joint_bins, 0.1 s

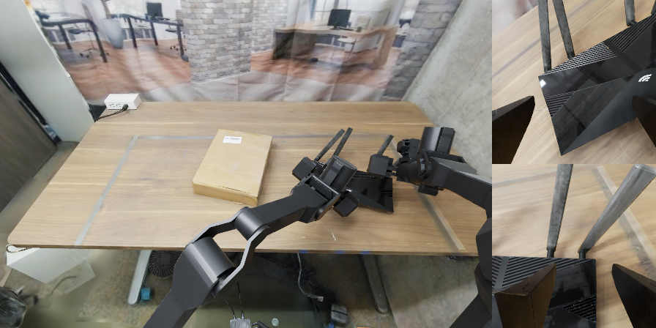R joints -19 111 76 -11 -2 -2, 490 -412 101, 67 -18 -72, -28 -96 -1, 51. L joints -49 141 111 -5 -20 10, 472 -208 82, 76 -37 -54, -59 -74 -33, 86. Camera 23 19 639, 68 2 -73, 1 -100 -2

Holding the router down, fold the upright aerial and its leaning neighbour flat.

128 127 127 131 129 134 152 128 128 128 128 128 128 255
